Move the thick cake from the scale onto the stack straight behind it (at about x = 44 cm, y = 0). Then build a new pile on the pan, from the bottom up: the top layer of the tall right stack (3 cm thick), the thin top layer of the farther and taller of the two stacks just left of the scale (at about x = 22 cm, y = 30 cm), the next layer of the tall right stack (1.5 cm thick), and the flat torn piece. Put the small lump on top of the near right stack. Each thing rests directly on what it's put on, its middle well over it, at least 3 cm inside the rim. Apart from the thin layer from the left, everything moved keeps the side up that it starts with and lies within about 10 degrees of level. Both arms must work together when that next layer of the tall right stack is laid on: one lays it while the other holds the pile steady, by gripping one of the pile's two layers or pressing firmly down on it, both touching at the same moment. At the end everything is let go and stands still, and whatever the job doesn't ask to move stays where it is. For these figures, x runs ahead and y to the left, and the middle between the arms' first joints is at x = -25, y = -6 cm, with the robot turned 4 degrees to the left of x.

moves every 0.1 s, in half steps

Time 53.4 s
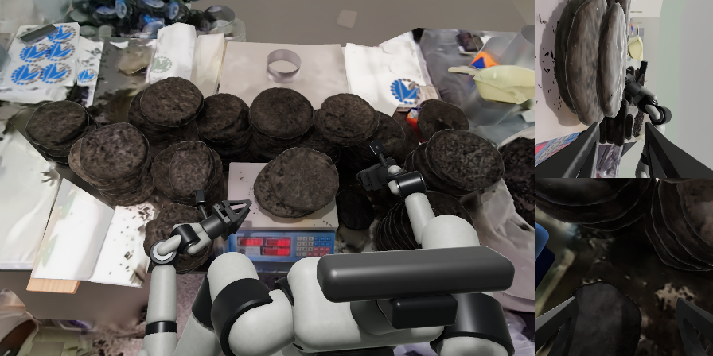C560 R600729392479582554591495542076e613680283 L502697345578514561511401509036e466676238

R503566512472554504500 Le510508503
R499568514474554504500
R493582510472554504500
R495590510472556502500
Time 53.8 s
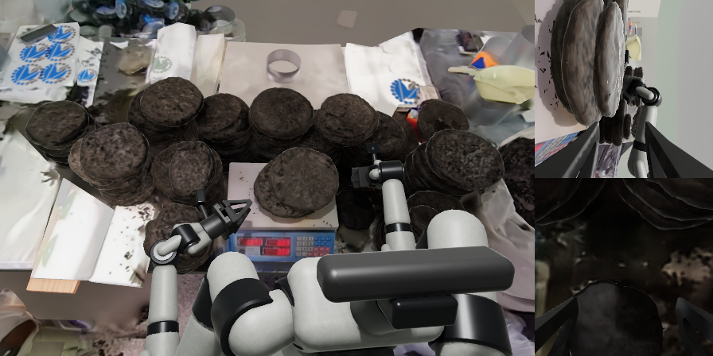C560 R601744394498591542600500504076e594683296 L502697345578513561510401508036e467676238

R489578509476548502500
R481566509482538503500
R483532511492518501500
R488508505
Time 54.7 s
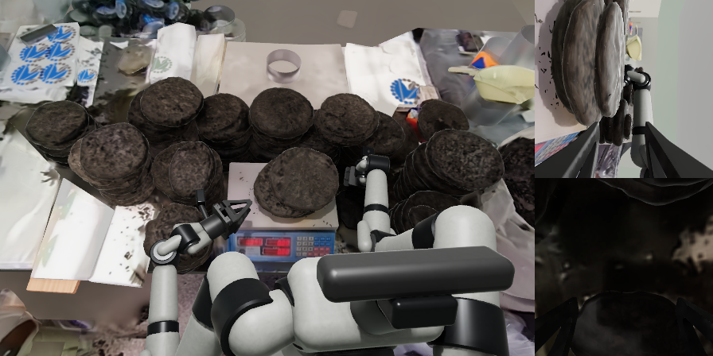C560 R600754396505595531598500482076e580678308 L502697345578513561510401509036e468676238

R500506496
R500504498
hold
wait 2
R504516498500504502500
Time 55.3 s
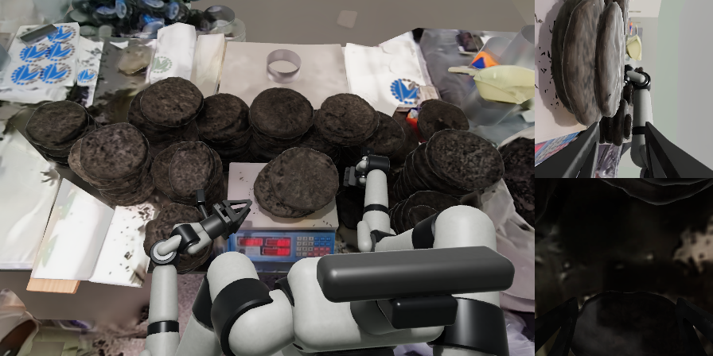C560 R600755396505595531598500482076e580678309 L502697345578513561510401509036e468676238

R508532497500506500500
R510542495498508500500
R506536502500508500500
R503522508502506500500
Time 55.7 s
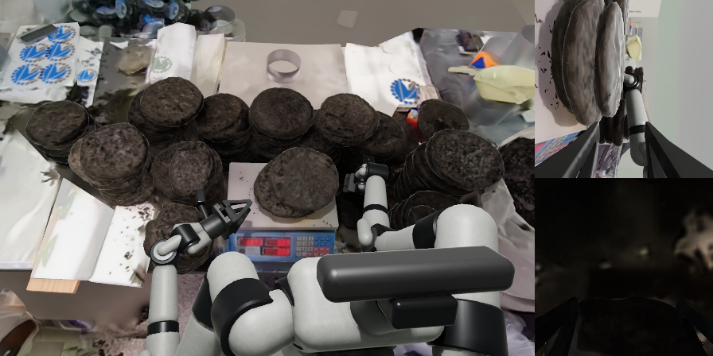C560 R602764394506595530597501478076e580676311 L502697345578513561510401509036e468676238

R499516508
R497516508
R500516506
R502510502
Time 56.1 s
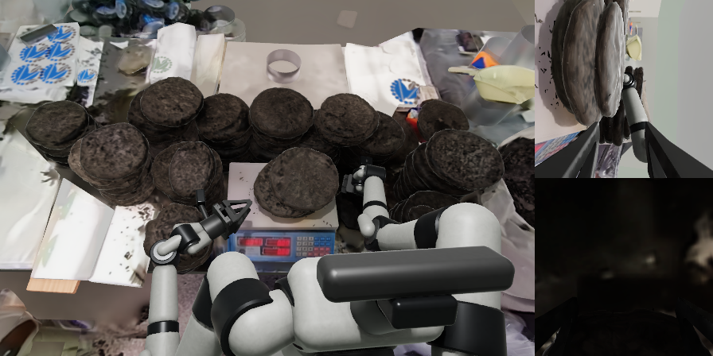C560 R601767395506595531597501478076e581673315 L502697345578513561510401509036e468676238

hold
R501504490
R499510480
R492510467494500502500
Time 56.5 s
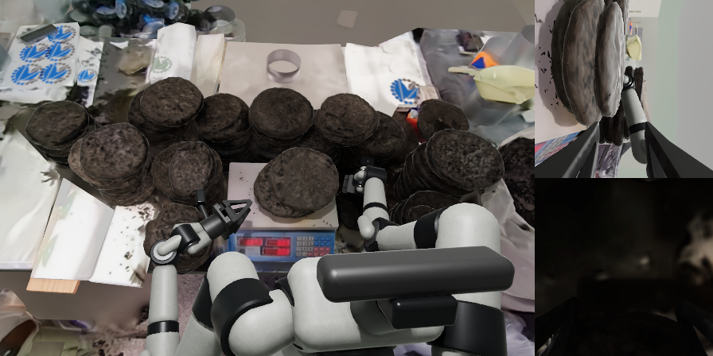C560 R602767395507595532597501477076e581674313 L502697345578513561510401509036e468676238

R479510456486498503500
R475510452484498503500
R473508454484498503500
R473510452484498505500
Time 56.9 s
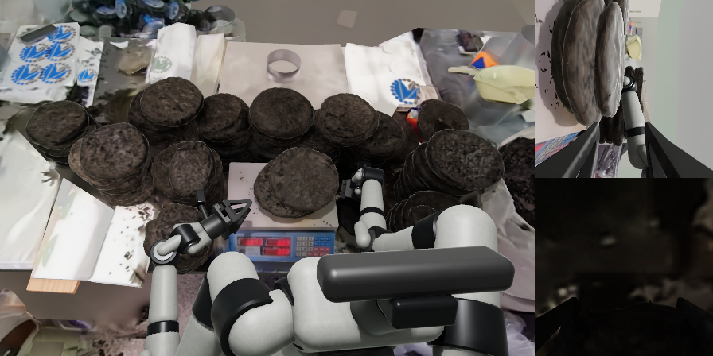C560 R599767389506597525598500478076e579677310 L502697345578513561510401509036e468676238

R473508452484498505500
R471508452486498505500
R471508452488496505500
R471506448492496503500
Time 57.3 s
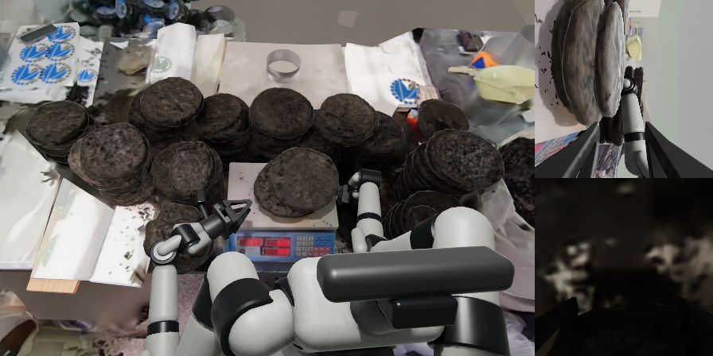C560 R594767381503599517598500481077e577680304 L502697345578513561510401509036e468676238

R474506442494496502500
R476510434496494502500
R479512430496494502500
R489512427496494500500
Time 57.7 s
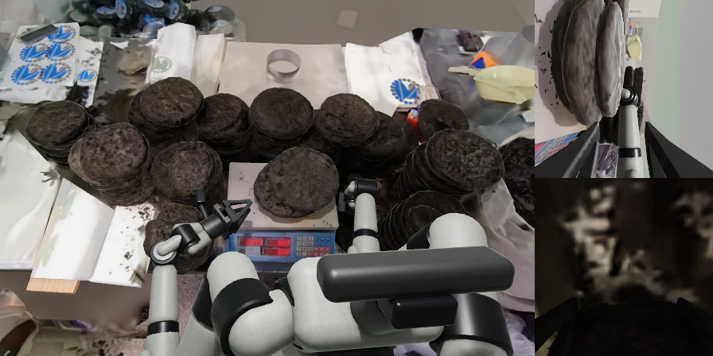C560 R590767372502598518599501485077e575686293 L502697345578513561510401509036e468676238

R495512425494492500500
R497514422494492500500
R499512422494492500500
R497512420494492500500
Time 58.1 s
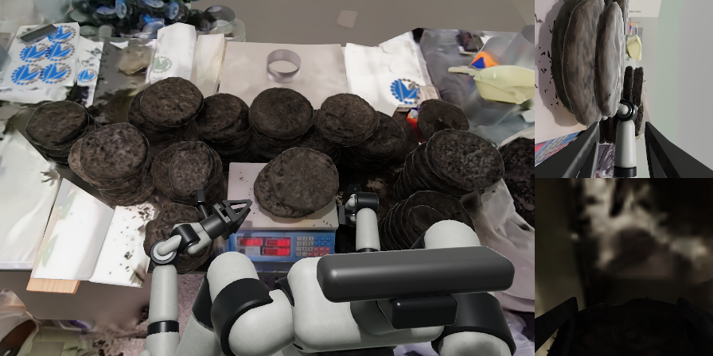C560 R589767361501598518600500491077e577689280 L502697345578513561510401509036e468676238

R497512424496492500500
R495512424496492500500
R495510425496492500500
R493510427494492502500
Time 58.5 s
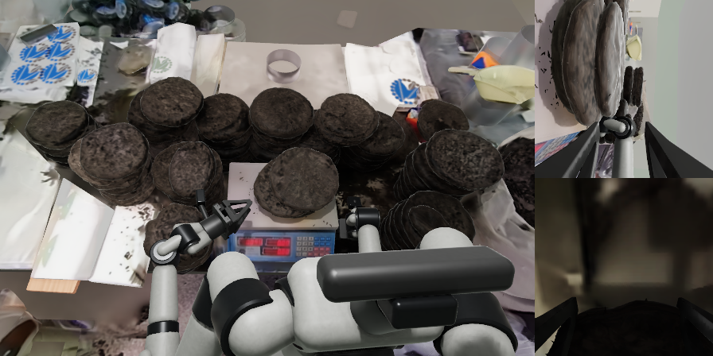C560 R588767350500598519600500497077e579691269 L502697345578513561510401509036e468676238

R495508429494494502500
R497506454
R498508470
R496490498500498500500
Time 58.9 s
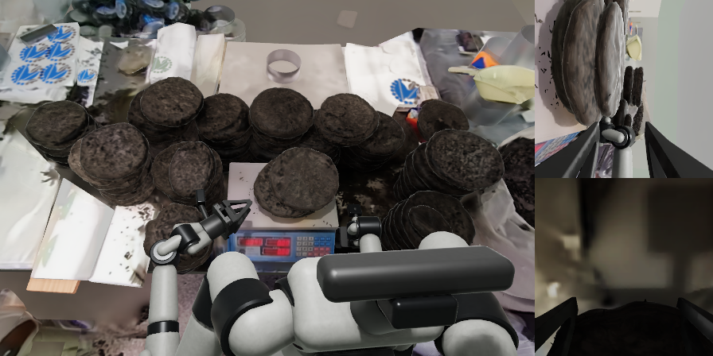C560 R588767344500598518600500499077e581691262 L502697345578513561510401509036e468676238

R497472510502498500500
R497448508508488501500
R500434506512478501500
R502460476510456503500
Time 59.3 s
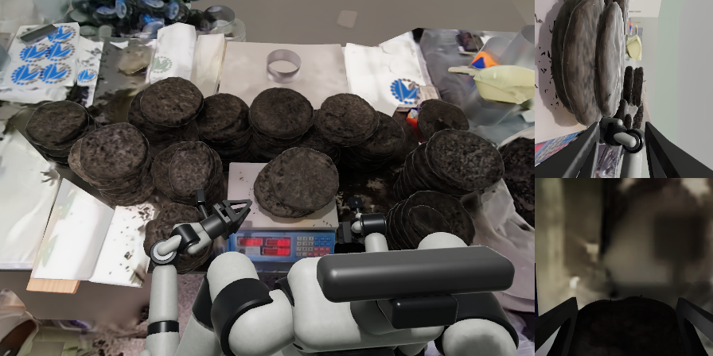C560 R587757347497597525599501511077e588689259 L502697345578513561510401509036e468676238

R499494448508438505500
R500510434508428505500
R499510432506426506500
R496504438508424507500e630424479
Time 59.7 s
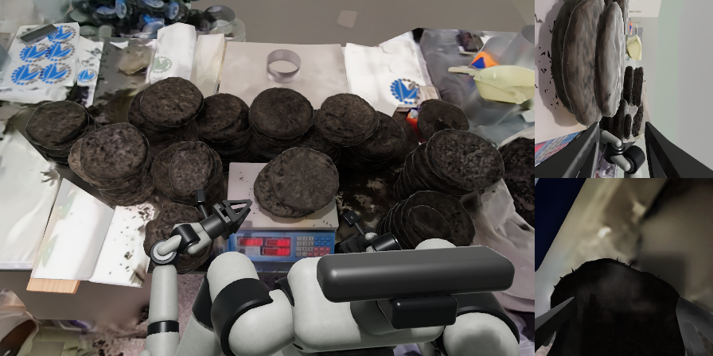C560 R586758338481595526586502552077e611681249 L502697345578513561510401509036e468676238

R500504438508424505500e621418494
R500506436508424505500
R498504436508426507500
R501506428507434515500
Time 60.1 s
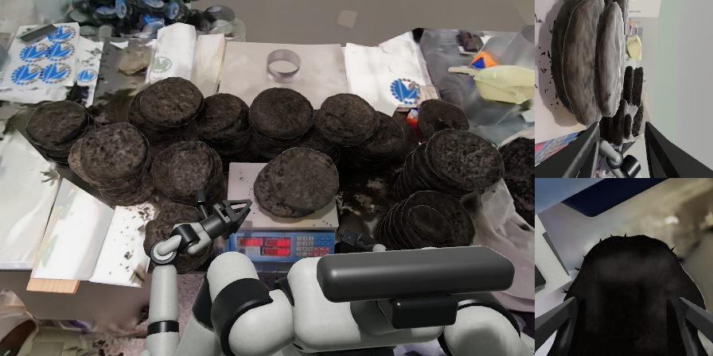C560 R585757327462590519541498591077e633664250 L502697345578513561510401509036e468676238

R505508418505442520500e566424526
R511506427494492530491e558430534
R515498451488538535491
R518496471486558533490
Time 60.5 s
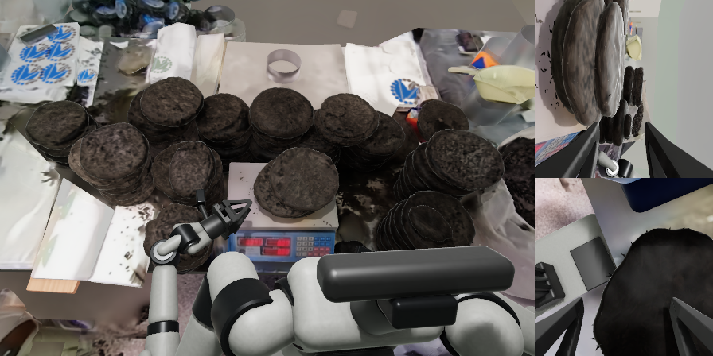C560 R586757315442579519543510590066e643652257 L502697345578513561510401509036e468676238

R522498473482556531495
R517494483486558531492
R516498475484560531495
R518498475482562531492
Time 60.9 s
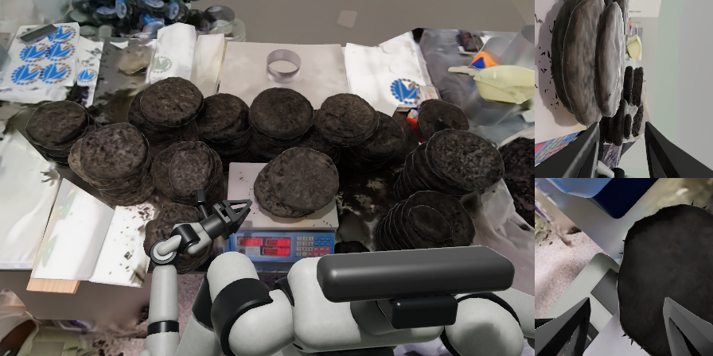C560 R588756312435566538570533563056e646647263 L502697345578513561510401509036e468676238

R519496483484562531495
R519496483484562531492
R517496483484562533495
R513496483484562535492
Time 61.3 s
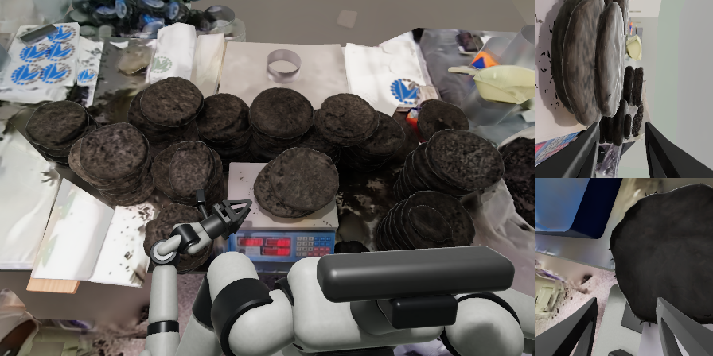C560 R592754309442557558579556524045e646647261 L502697345578513561510401509036e468676238

R515496483486562533495
R513496483486554529493
R511498485488546525500e494504500
R504496496495526514500
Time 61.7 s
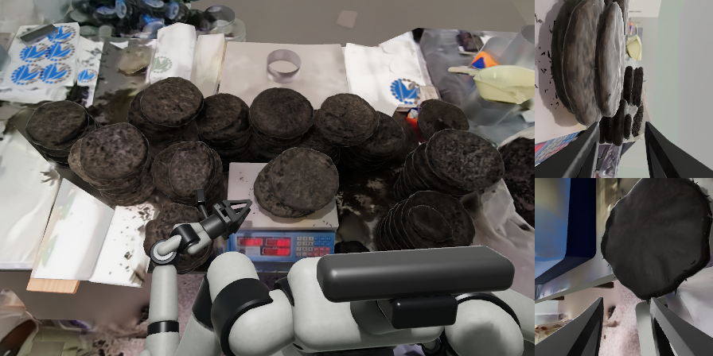C560 R594754303453553571569572491036e644648259 L502697345578513561510401509036e468676238

R501496512500508504500
R508496527
R503500510
hold
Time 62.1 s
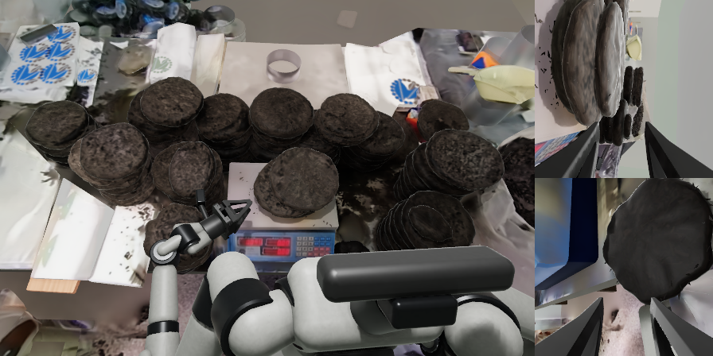C560 R594753305454552572568573491036e644648259 L502697345578513561510401509036e468676238

hold
R518512499499508510500
R534522498499514518500
R547536493500516530500
R545540491501520540500
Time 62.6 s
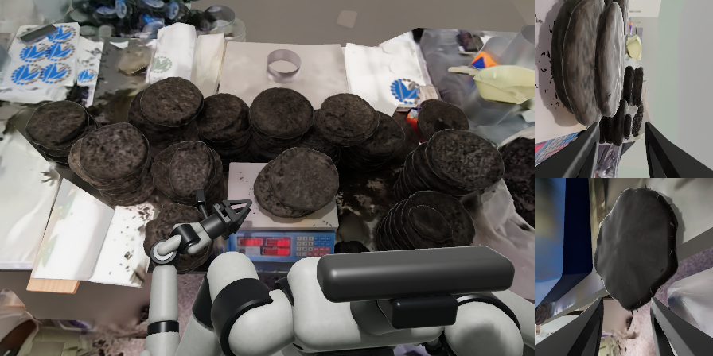C560 R602758305453544576555583485036e642652257 L502697345578513561510401509036e468676238

R533538490505522542500e469546484
R511528493507520547500e462552491
R493520508511516547500
R495516520515516545500
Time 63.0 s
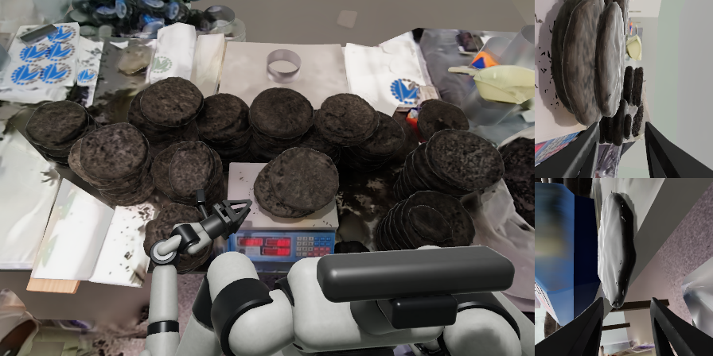C560 R605765302452526584524596484036e635661253 L502697345578513561510401509036e468676238

R491516511512514537500
R488514501508512531500
R488504503507504518500e477526513
R497500508504502504500e495508516
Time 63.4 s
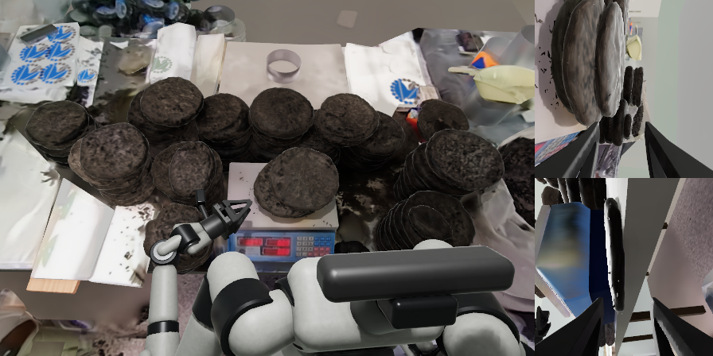C560 R603767302454514588506599487036e628669252 L502697345578513561510401509036e468676238

R490496525
R485498537
R477496549
R477496551
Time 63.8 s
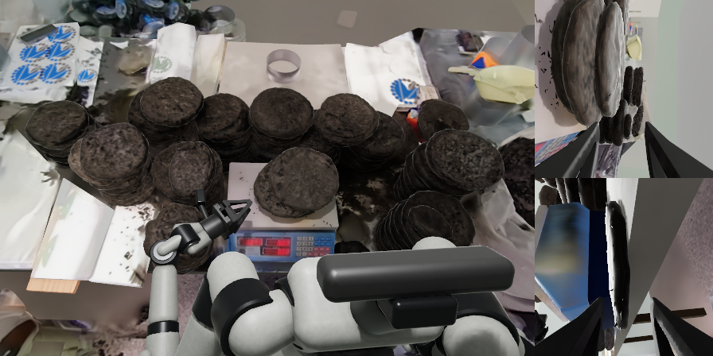C560 R601767309454514588507599488036e628669255 L502697345578513561510401509036e468676238

R473496548
R473498544
R482500527
R491498511
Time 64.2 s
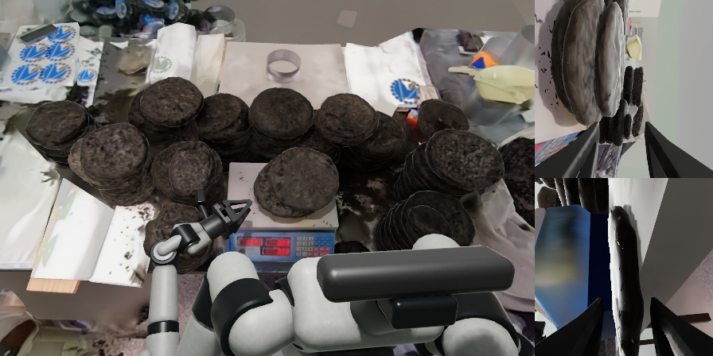C560 R598767315454513588506599488036e627670257 L502697345578513561510401509036e468676238

R496500502500498502464
R496502500500498502464
R496502502500500500480
R496502500500500500487
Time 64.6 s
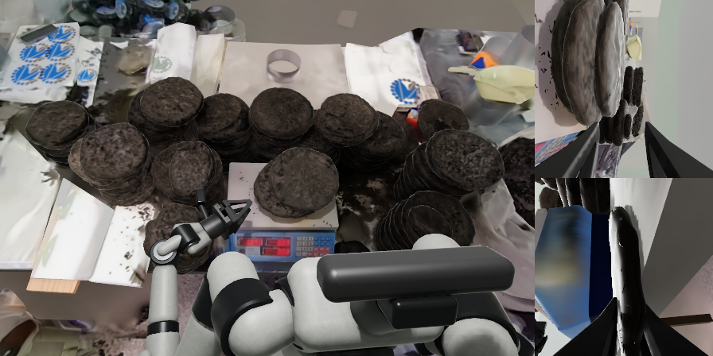C560 R598766316454513588506599489015e628670257 L502697345578513561510401509036e468676238

R494502500498500500487
R494502500498500500487
R496492496
R498478494
R498468494
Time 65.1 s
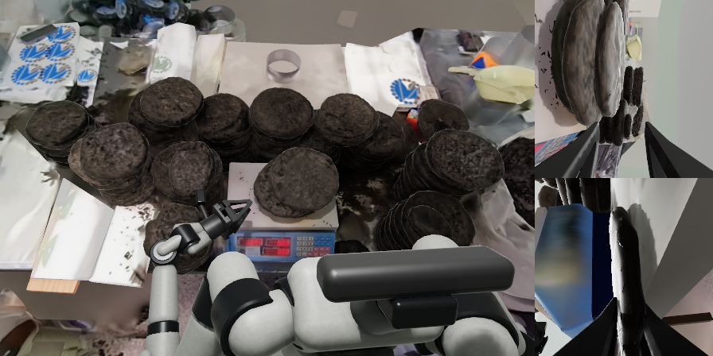C560 R597764316454513588506599488015e629668257 L502697345578513561510401509036e468676238

R505466492
R505482492
R503494492
R502498496
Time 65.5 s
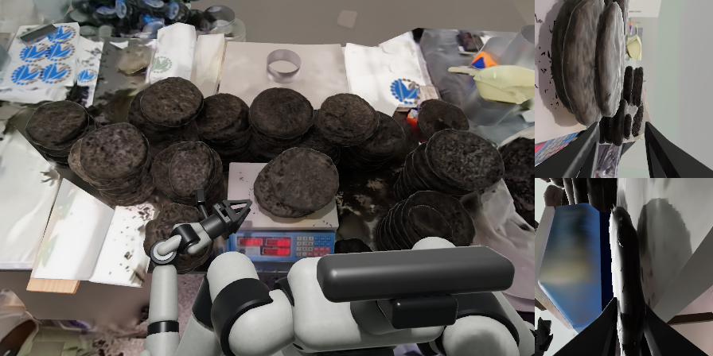C560 R597761316454513588506599488015e632665256 L502697345578513561510401509036e468676238

R500498496
R502498496
R502498496
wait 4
R503476490
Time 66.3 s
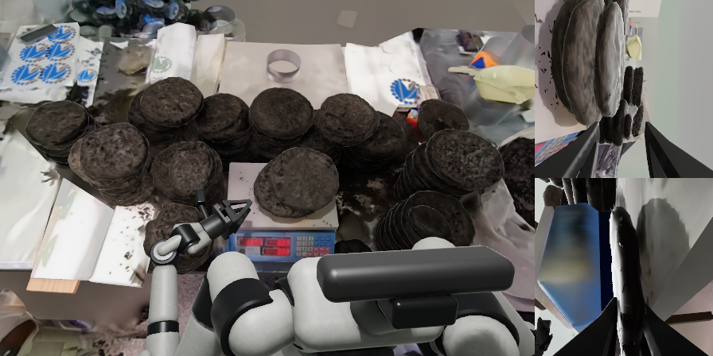C560 R597760315454513588506599488015e634663257 L502697345578513561510401509036e468676238

R505454478
R508424470498494498490
R512406469494492496490
R507384486494484496490
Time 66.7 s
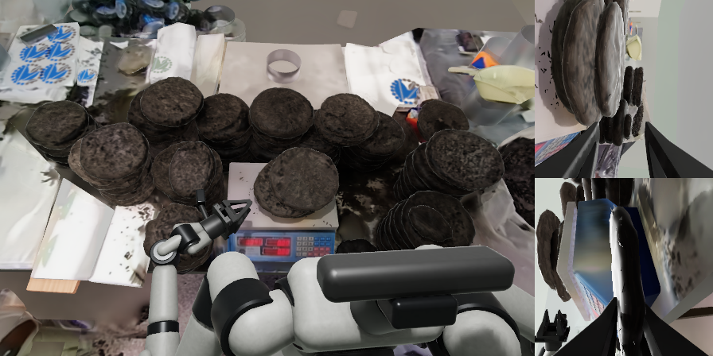C560 R597744310452515586507599486015e643648263 L502697345578513561510401509036e468676238

R506376498494480496490
R503370510498480496490
R507368518500480494490
R503368520500480494490
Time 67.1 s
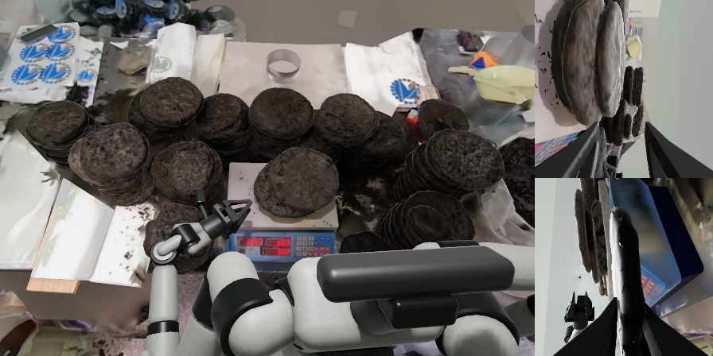C560 R596718309442519579509598483015e648622282 L502697345578513561510401509036e468676238

R503366520500480494490e475346550
R477384545502482496490e473368514
R449400575504486498490
R421428603510490503490
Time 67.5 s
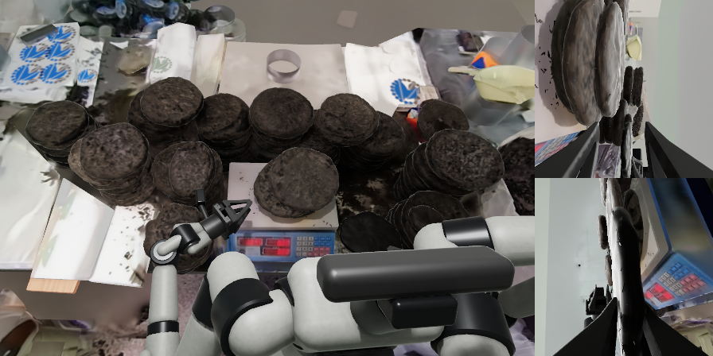C560 R590697319436521574513598484015e644601288 L502697345578513561510401509036e468676238

R412462592506494502490
R408480592506498504490e520538467
R401474596508500507490e524560464
R401472602510498507490
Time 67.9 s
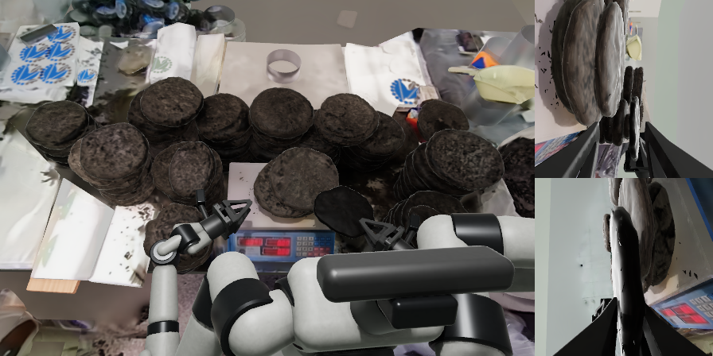C560 R573694336435520574513598485015e646607285 L502697345578513561510401509036e468676238

R401470604510498507490
R401484602508498507490
R403496602508498507490
R427516579508500507490
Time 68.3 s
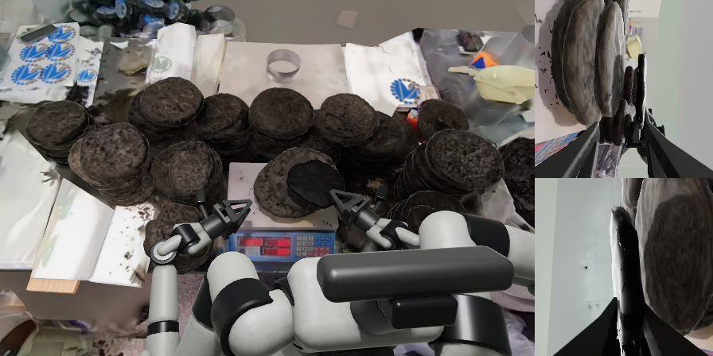C560 R556693355435516574510599488015e647630283 L502697345578513561510401509036e468676238

R442524554506498506490e471594516
R468530526e477552518
R485526517
R491508511506498500490
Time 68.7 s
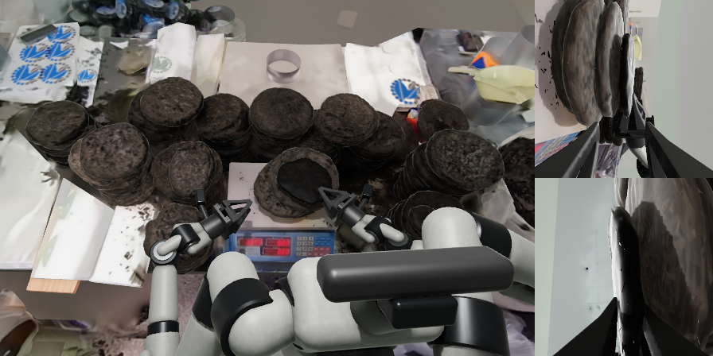C560 R551700360435515574509599488015e643642285 L502697345578513561510401509036e468676238

R493498508
R494494506496498494514
R491494507489498489500
R491490511487498487517
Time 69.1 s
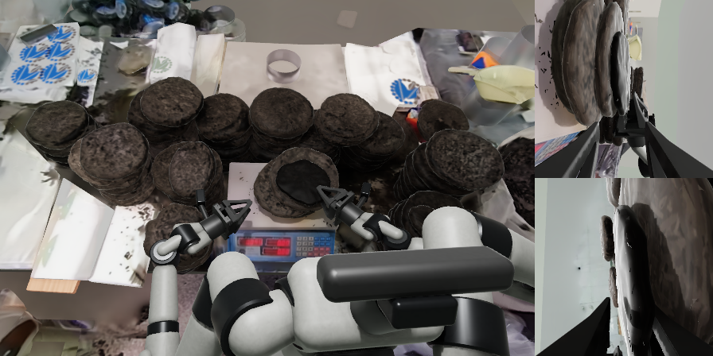C560 R550700360435522573514598483027e643642286 L502697345578513561510401509036e468676238

R493492512487498485507
R497496508493500491500
R496492506
R509496491
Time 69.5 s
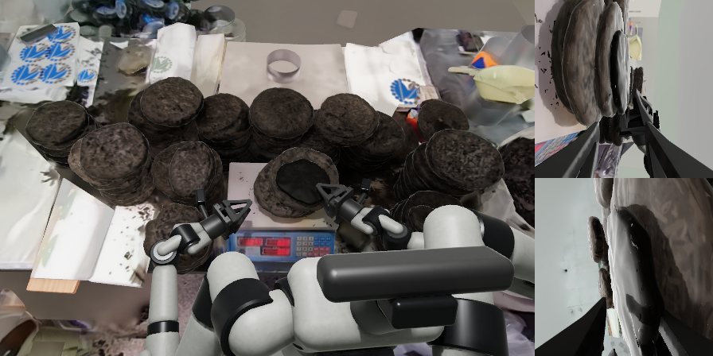C560 R550700361436528571519596479032e643639287 L502697345578513561510401509036e468676238

R522496475
R537498462
R543508457
R539494458
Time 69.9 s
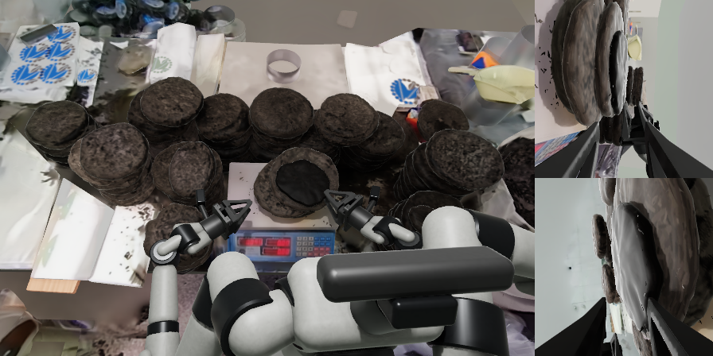C560 R556698354436527571518596480032e646630285 L502697345578513561510401509036e468676238

R537480462e508420499
R524460478e502420502
R518444503504498494500
R509454517508498497500
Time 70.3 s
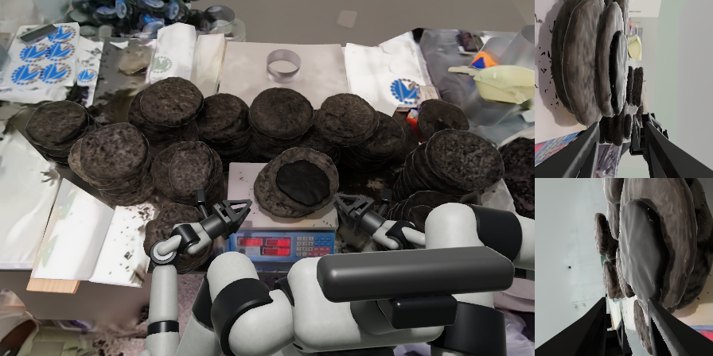C560 R559691350435528571519596479032e647618284 L502697345578513561510401509036e468676238

R502486504
R502506498
R502506498
R502506498
R504506498
R502506500
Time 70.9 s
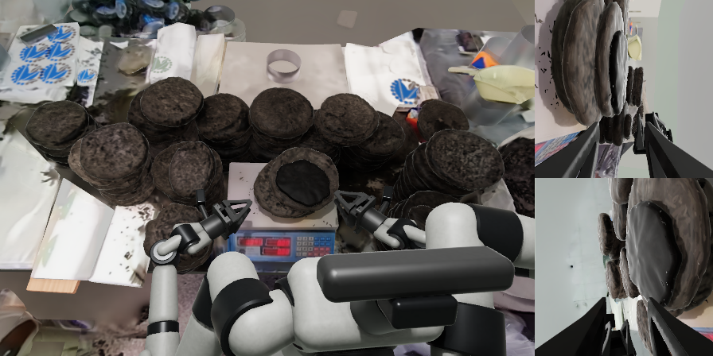C560 R559690350435527571519596480032e647616284 L502697345578513561510401509036e468676238

hold
hold
hold
hold
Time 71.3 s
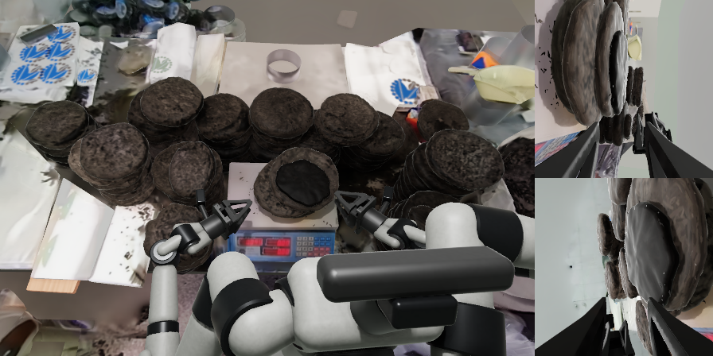C560 R560690350436527571519596480032e647616284 L502697345578513561510401509036e468676238

hold
hold
hold
hold
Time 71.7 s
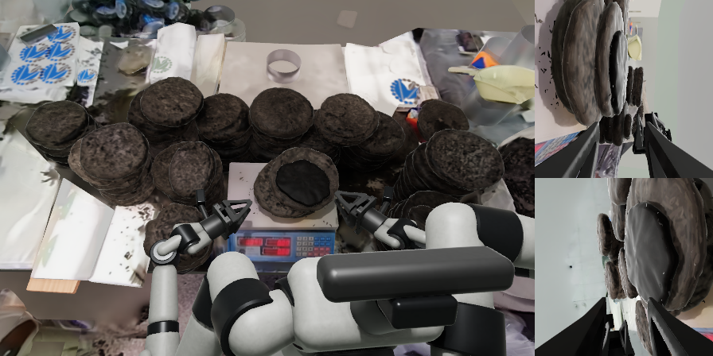C560 R560690350436528571519596480032e647616284 L502697345578513561510401509036e468676238

hold
hold
hold
hold
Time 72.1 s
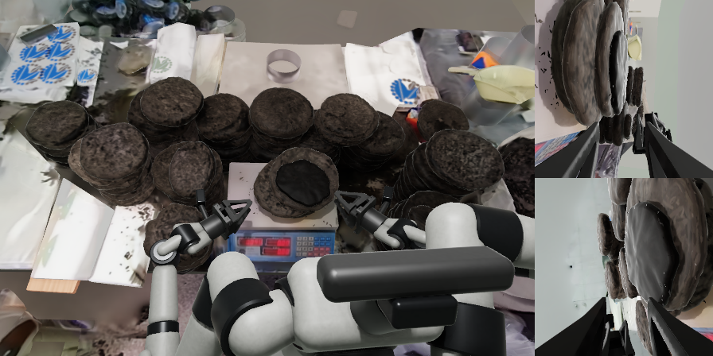C560 R560690350436527571519596480032e647616284 L502697345578513561510401509036e468676238

done
